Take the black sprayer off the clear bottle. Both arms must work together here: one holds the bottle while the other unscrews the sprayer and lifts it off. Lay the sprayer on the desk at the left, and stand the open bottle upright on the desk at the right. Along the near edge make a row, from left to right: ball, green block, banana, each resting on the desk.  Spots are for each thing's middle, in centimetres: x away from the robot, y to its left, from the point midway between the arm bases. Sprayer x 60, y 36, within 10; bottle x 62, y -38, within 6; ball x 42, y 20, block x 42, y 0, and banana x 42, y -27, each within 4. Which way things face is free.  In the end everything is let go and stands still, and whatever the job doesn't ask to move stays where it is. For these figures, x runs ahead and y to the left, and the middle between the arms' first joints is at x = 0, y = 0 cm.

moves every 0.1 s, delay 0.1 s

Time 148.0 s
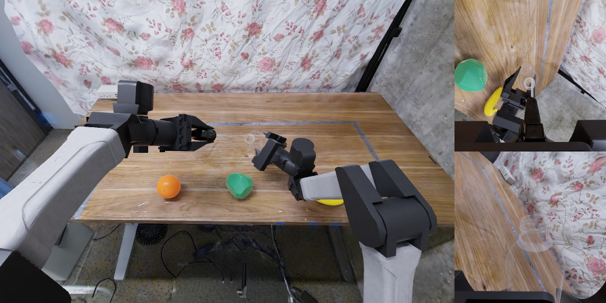C547 R524635387440504580551425542057 L479596352559559555504430571029

R527506506493497512490 L467536522508499515490
R528510505490497512490 L466536526510500516490
R529515504489498512490 L466534527511500516490
R530515503488498513490 L465533528512500516490
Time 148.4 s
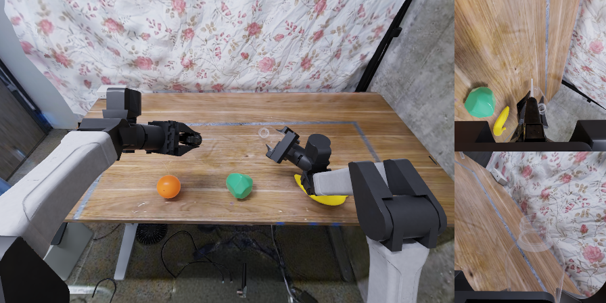C547 R534634389441502581559432545057 L468604356551562560513426566029

R530516503487498513490 L464532528513500517490
R528517503487497513490 L466530527513500516490
R529516503487498513490 L464531528513499517490
R530517503486498514490 L463531529514499517490
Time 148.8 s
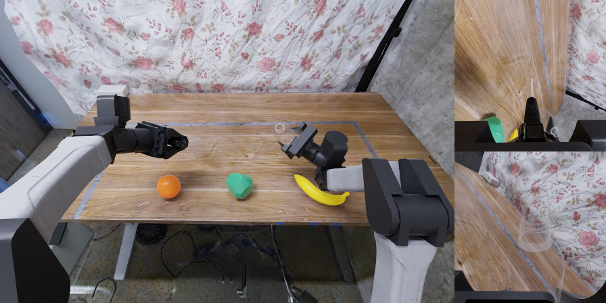C547 R546633392442501581567443548057 L458611361543561567523421557029

R528518502486497513490 L464530528513499516490
R530518502486497514490 L463530529513499517490
R530519502486498514490 L462530529514500517490
R528519501486498514490 L464528528514500517490
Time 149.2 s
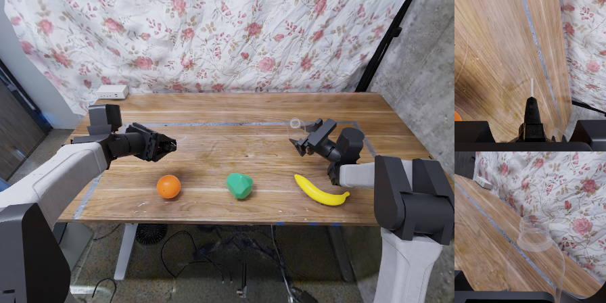C547 R557634394443501582573455552057 L447618367534558574534419548029

R529519501486498514490 L463529528514499517490
R530518501486498514490 L462529528514499517490
R529518501486498514490 L464527527513499516490
R531518501486498514490 L462527528514499516490
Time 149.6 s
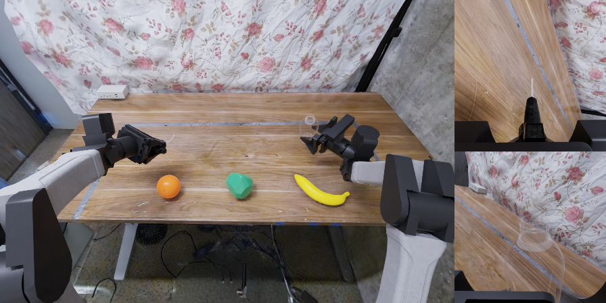C547 R568634396444501583578468554057 L436626372526553580545420538029

R531519501486498514490 L461527528514499517490
R529520501486497514490 L463526526514499516490
R530521501485498515490 L463527526514500517490
R532521501484498516490 L463527526515501517490
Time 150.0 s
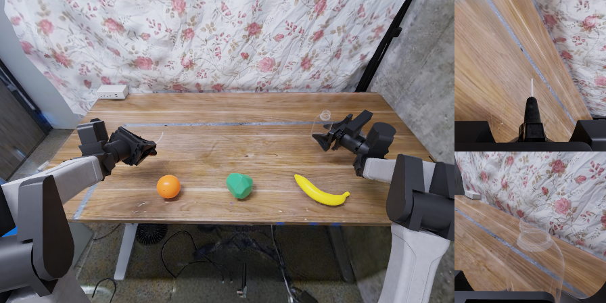C547 R579634399444501583581481555057 L426633378520547586556423529029

R528521500485498514490 L467524525514501515490
R526526499486498514490 L467523525515501515490
R523531498487498513490 L468522527516501515490
R515532497488497511490 L476516524514501513490
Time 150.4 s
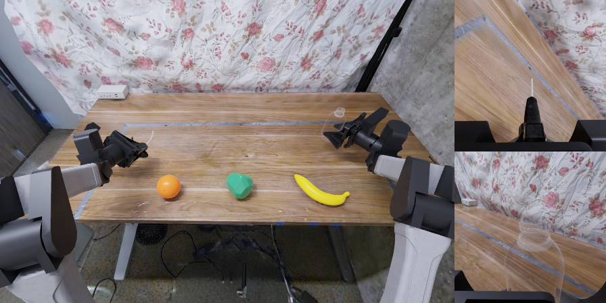C547 R589635401445501583583494555057 L415640383514538591566428520029

R509536496491497509490 L483524517510501510490
R505537496494498506490 L489529512508501508490
R502530497496498504490 L493523509506501505490
R501528497498498503490 L495526506504500503490
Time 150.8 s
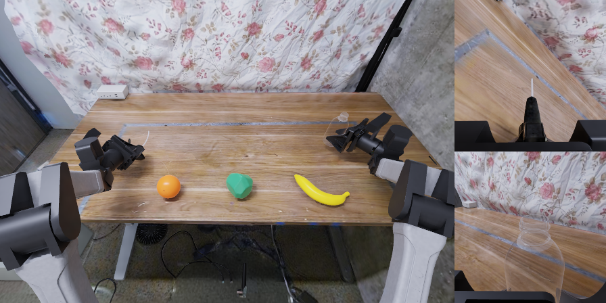C547 R592644400444504583583503556057 L411647386512533594572432515029

R501524497 L497526503
R502519498 L498522504
R502517498 L499520503
R501508498500499501518 L499509505501500501518
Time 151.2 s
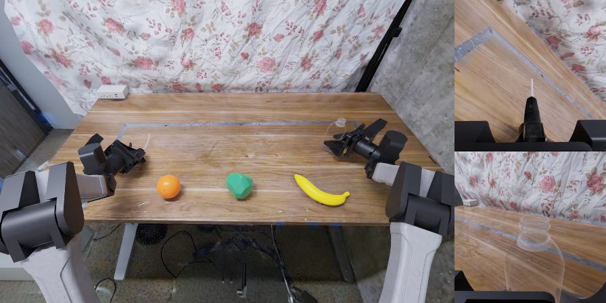C547 R592648400444504582583504556057 L411652386512532594573433514029

R500499498500500501518 L500498507502499501518
R500500498499500501517 L500498506502499501517
R500500498 L499498506
R504496493500499500500 L497495504
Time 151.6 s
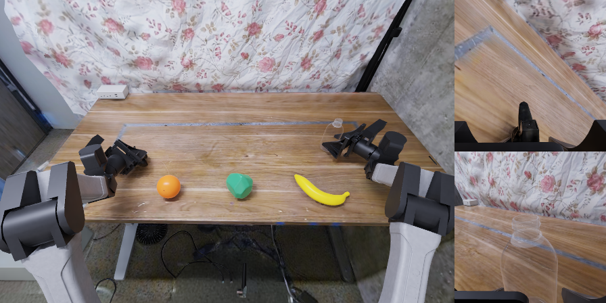C547 R592648400444503582583504556075 L411652386512532594573433514045

R507492489501499500500 L495493502502500501500
R513491480 L491493498
R519489472 L486494494
R524479467 L482491487
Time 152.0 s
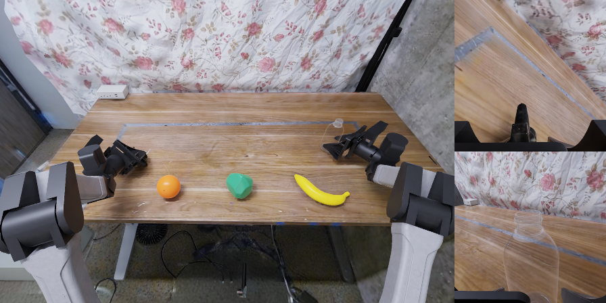C547 R594649397444505583583507556074 L409651386512531594573433513045

R526470465502499499500 L481490481
R520458469502498499500 L484481475499500501500
R515450473502497499500 L487473472497501501500
R507459481502497499500 L493467477497502501500
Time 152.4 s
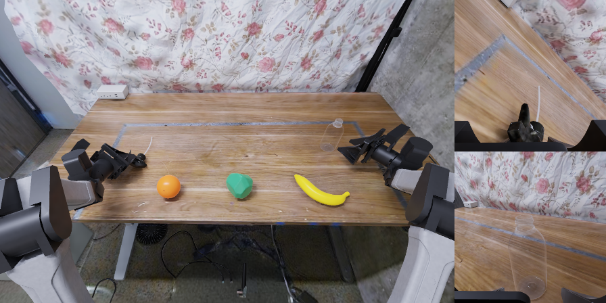C547 R603639388446504584584506554074 L402647378510533594573433516045

R501475485500497500500 L497468484497502501500
R497491488498497501500 L500478489495502501500
R496502489496497503500 L501489491493501500500
R497504490496498502500 L500495495494501499500
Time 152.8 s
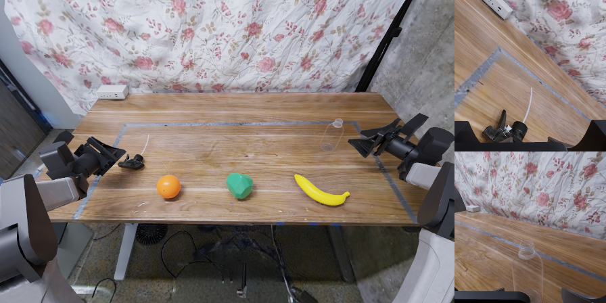C547 R604631386445502583583503555074 L401637373511534593574435515045

R498503493497498502500 L498492497496500500500
R497503495 L497487499498500501500
R498502497 L497483500499500501500
R498502497 L496483503
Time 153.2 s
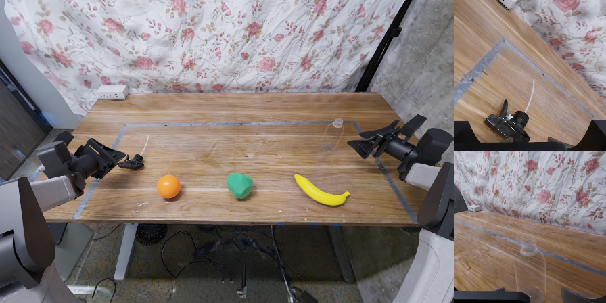C547 R604632386444503583583504556074 L401637370512539591574435519045

R499501497 L496489505500499501500
R499501497 L497496505
R499501497 L498501505
R500501497 L498501506499499501500
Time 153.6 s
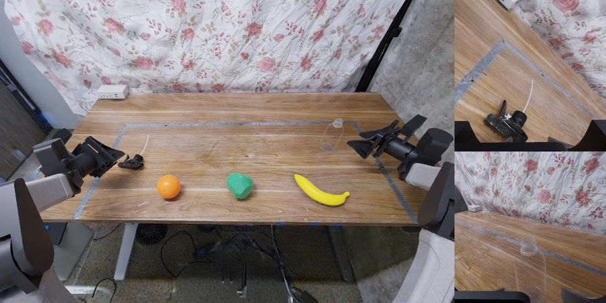C547 R604632386444503583583505556074 L401635370512539591574435519045

R499501497 L498501506
R500501497 L498500506
R499501497 L497499506
R500501497 L497499507
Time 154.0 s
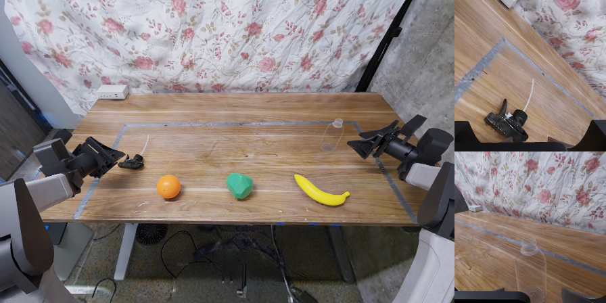C547 R604632386444503583583505556074 L401636370512540591573435519045

R500501497 L497498507
R500501497 L497498507
R500501498 L497498507
R499501498 L497498507
R499501498 L497498507
R500501498 L497499506
R500501498 L497501505
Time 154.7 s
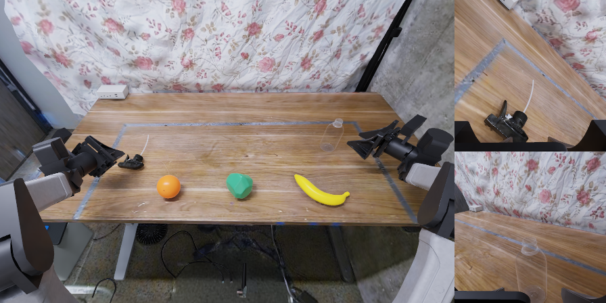C547 R604632385444503582582505556074 L400634371511540591574436519045

R500501498 L499504502
L500506502
L500506501
L500506501
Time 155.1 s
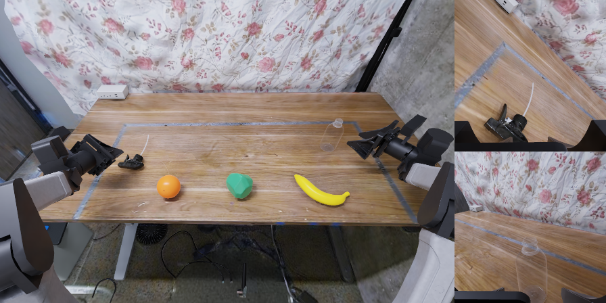C547 R603632385443503582582505557074 L400634371510539591574436520045

L500506501
L500506501
L500506501
L500505501
L500505501
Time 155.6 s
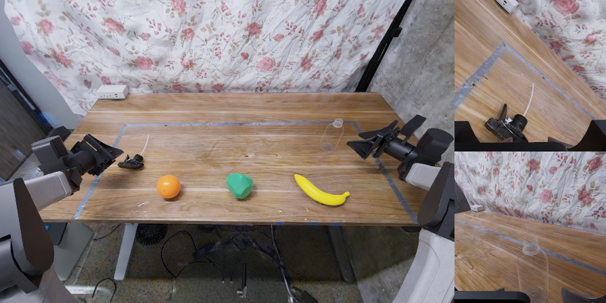C547 R603632385443503582582505557074 L400635371510540591574436520045

L501503501
L501502501
L501502501
L501502501
hold
L501501501
hold
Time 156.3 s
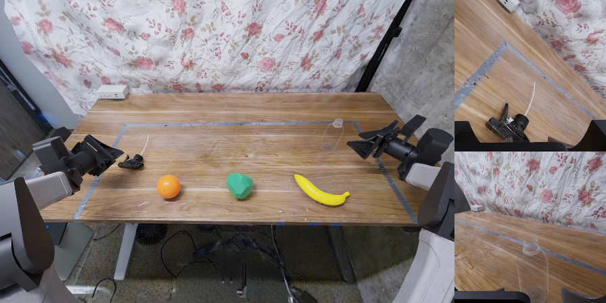C547 R603632385443503582582505557074 L400635371510540591574436520045

hold
hold
hold
hold
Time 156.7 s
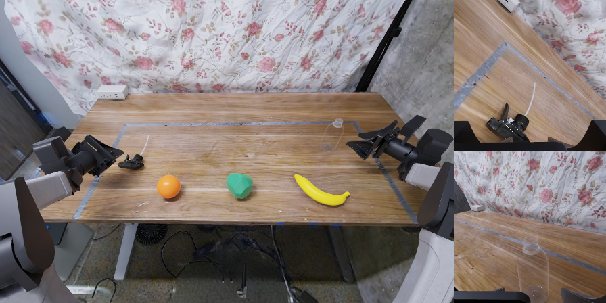C547 R603632385443503582582506557074 L400635371510540591574436520045

hold
hold
hold
hold
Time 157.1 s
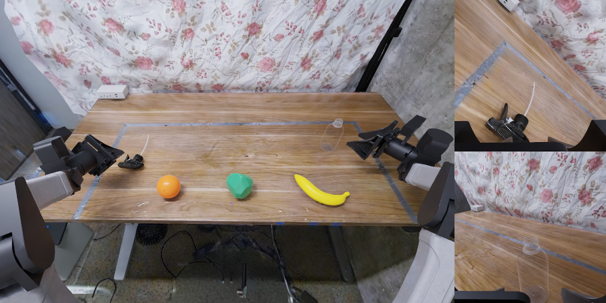C547 R603632385443503582582506557074 L400635371510540591574436520045

hold
hold
hold
hold
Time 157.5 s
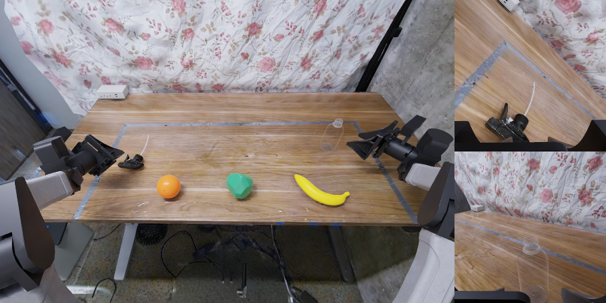C547 R603632385443503582582506557074 L400635371510540591574436520045

done
